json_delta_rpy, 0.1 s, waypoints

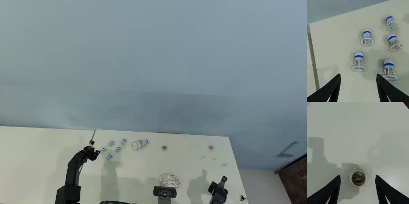R 262 -383 65, 49 -28 -82, -50 -87 0, 55. L 439 508 102, 67 -24 -70, -34 -94 0, 55. Camera -78 41 1257, 68 5 -73, 8 -100 1

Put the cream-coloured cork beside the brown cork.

{"right": {"position": {"x": 0.0, "y": 0.0, "z": -15.0}, "rotation": {"roll": 0.1, "pitch": -0.2, "yaw": 0.2}, "grip": 0.56}, "left": {"position": {"x": 0.7, "y": 0.4, "z": 0.8}, "rotation": {"roll": -0.1, "pitch": 0.3, "yaw": -0.1}, "grip": 0.56}}
